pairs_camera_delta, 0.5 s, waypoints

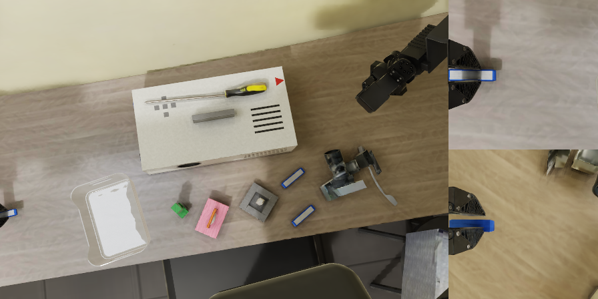R 361 -146 963, 0 17 99, -68 -73 12, 17. L -541 159 938, 17 10 98, 24 96 -15, 17. Camera 990, 0 -17 -99

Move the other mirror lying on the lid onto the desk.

R: position x=+48 y=-18 z=+24 rotation rx=+0.4 ry=+1.2 rz=+7.3 grip=-17 | L: position x=-2 y=+9 z=+17 rotation rx=-0.9 ry=-0.3 rz=+0.2 grip=-17
